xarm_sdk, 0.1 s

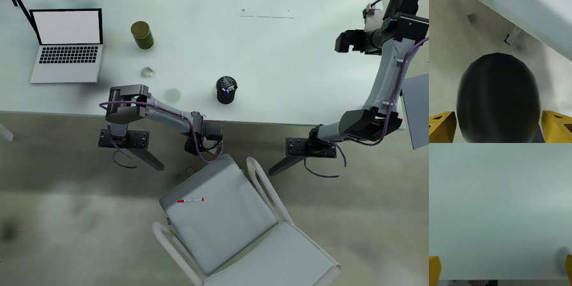R 277 -449 314, 46 1 -89, 0 -100 -1, 93. L 2 84 -14, 0 2 -100, -93 36 0, 64. Camera -273 -3 1028, 26 1 -97, 5 -100 0
right.set_servo_cartesian([277.4, -448.7, 314.2, -179.2, -27.4, -0.5])
right.set_gripper_position(850)
left.set_servo_cartesian([1.8, 84.0, -13.6, 179.8, 1.0, -111.0])
left.set_gripper_position(582)

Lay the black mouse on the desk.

right.set_servo_cartesian([277.4, -448.6, 314.3, -179.2, -27.4, -0.5])
left.set_servo_cartesian([25.6, 109.4, 15.9, 179.9, 0.6, -99.1])
left.set_gripper_position(529)
